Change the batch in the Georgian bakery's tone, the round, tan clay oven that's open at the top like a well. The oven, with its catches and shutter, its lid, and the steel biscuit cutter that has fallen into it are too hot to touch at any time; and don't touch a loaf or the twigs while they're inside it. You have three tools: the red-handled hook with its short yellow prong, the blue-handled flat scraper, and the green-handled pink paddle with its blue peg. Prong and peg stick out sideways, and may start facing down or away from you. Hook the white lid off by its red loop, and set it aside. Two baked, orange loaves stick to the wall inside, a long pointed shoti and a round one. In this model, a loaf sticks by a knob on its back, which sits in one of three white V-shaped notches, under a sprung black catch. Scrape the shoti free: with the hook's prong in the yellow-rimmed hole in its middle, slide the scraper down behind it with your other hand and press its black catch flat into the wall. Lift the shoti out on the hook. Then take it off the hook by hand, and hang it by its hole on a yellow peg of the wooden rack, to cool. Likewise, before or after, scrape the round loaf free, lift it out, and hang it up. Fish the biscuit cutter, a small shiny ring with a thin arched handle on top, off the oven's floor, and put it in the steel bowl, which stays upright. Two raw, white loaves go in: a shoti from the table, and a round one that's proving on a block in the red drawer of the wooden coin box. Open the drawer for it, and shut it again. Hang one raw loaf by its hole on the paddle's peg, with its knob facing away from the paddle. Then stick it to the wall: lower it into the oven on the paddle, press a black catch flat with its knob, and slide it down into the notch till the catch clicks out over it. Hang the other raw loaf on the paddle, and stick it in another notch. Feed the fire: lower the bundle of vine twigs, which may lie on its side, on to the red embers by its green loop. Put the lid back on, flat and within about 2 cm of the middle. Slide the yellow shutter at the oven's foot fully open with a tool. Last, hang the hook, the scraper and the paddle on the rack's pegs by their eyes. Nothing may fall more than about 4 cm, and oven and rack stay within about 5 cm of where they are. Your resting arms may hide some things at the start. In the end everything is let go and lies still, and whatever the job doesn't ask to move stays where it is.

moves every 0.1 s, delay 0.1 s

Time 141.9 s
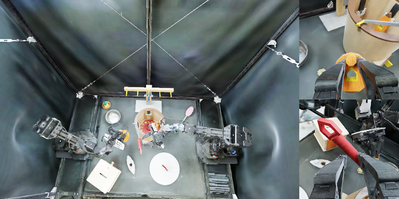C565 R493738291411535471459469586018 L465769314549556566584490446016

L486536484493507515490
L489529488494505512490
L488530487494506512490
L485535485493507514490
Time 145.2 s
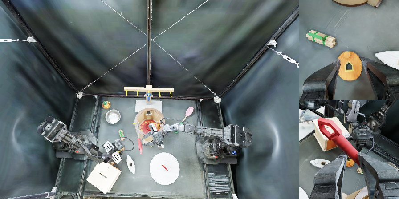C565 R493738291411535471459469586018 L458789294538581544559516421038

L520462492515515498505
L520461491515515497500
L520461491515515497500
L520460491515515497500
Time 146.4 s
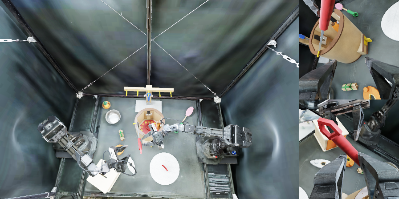C565 R493738291411535471459469586018 L477749283573545551515562423052

L516460487516514497500
L514459487516513496500
L513461485515513496500
L513463485514513496500
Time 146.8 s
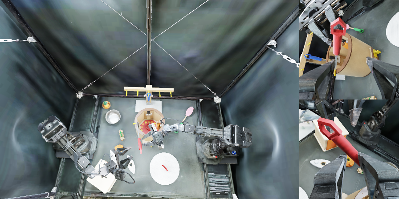C565 R493738291411535471459469586018 L482736279582532547505577437054

L515475491511510498500
L516485496508506499500
L513493501504503499500
L511498506
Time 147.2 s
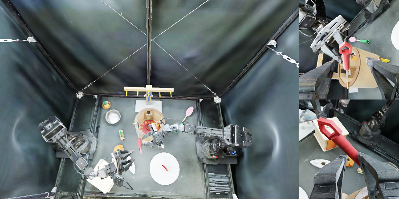C565 R493738291411535471459469586018 L487730275588526541500584446054

L510498509
L509499509
L509498509
L508499508499499498500
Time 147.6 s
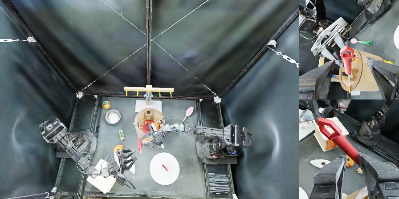C565 R493738291411535471459469586018 L490730277588525541500585447054

L506498507
L503499505
L502500505
L499501504
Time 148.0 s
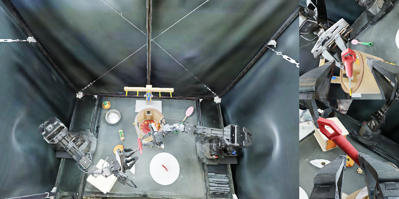C565 R493738291411535471459469586018 L491730277588524541501585447054

L498502504499499500500
L498501504
L498502504
L498501504
L498501505
L498502505
L498502505
L498501505
L498501505
L498501505
L498501505
L498501505
L499501504
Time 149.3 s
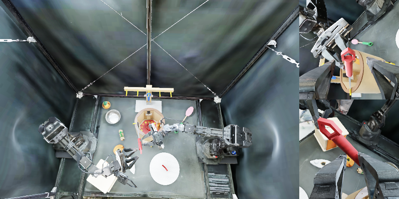C565 R493738291411535471459469586018 L491731277588524541501585447054

L499500503
L499500503
L499500503
L499500503
L499500503
L499500503
L499500503
L499500502
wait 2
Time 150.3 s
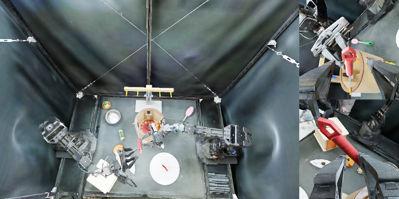C565 R493738291411535471459469586018 L491731278588524541502585447054

hold
L503502504
L506504506500500501500
L509502508
L509502507
L510501506501501501493
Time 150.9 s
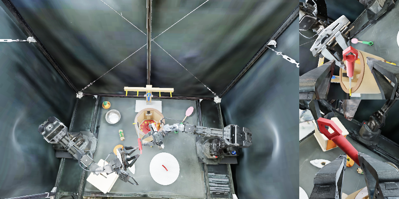C565 R493738291411535471459469586018 L493731281588525541502584446054

L510501504502501500493
L509500502502501500495
L509500501501501500495
L509501501
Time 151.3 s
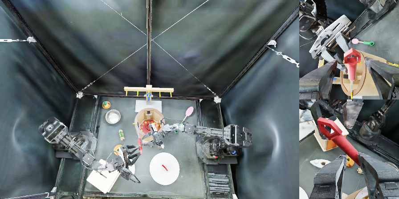C565 R493738291411535471459469586018 L495732282588525541501585447046

L508500501500500499500
L506498500
L504498498
L502498498
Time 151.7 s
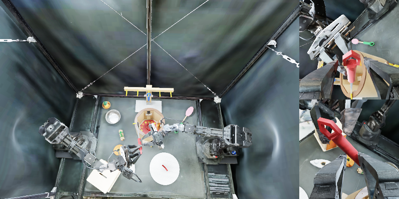C565 R493738291411535471459469586018 L496733283588525541501585447044

L502499497
L502499497500501500460
L501499497500501500460
L502499497500501500470
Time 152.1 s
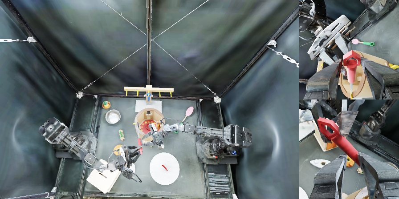C565 R493738291411535471459469586018 L496733283588525541501584446027

L501499497500501500474
L501499498500500500474
L502498498501500500474
L502499498
L502499497
L502499497
L502499497
L502498498
L501499498
L502498498
L501498498
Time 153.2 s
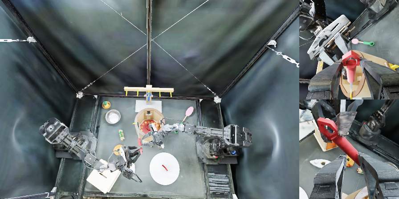C565 R493738291411535471459469586018 L496733283587525542502584446027

L501498498
L501499498
L501499498
L501499498
L501499498
R500500499499500500532 L500500499
R500499500500500500532 L499501501
R506499503500500499521
R513499504
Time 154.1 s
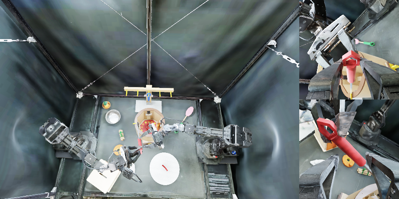C565 R493738291411535470459470586049 L496733283588524541501585447027

R520495508 L499501502
R524492511 L499501502
R522491510 L496491502
R518494509 L494482502498500499490
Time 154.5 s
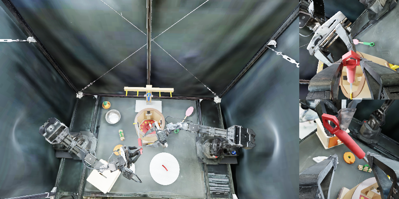C565 R500736293411535470459470586049 L496733283588525541501585447027

R511497506 L494485502498496499490
R506499503 L497491500499493499490
R502498501 L498496499499488500490
R500497501 L498498500499484500490
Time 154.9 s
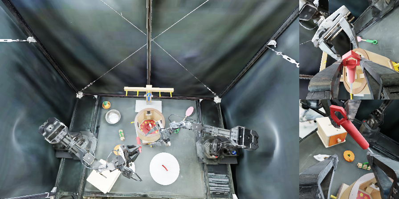C565 R502735294411536470459470586049 L495729284584525548505585447027

R499497501 L497497500497483498490
R499496500 L497498501496484497490
R498497499499500500500 L498496502490490494490
R496498497497500498500 L498495503485494491490
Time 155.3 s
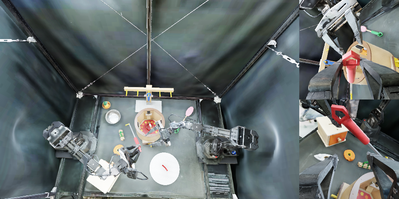C565 R502736294412536471459471587049 L494729286574526562517582445027

R496501494496500496500 L498499504483497490490
R498501492496500495500 L497503504482498490490
R499502492496500495500 L497504505482499490490
R499501493495501495500 L498504504482499490490
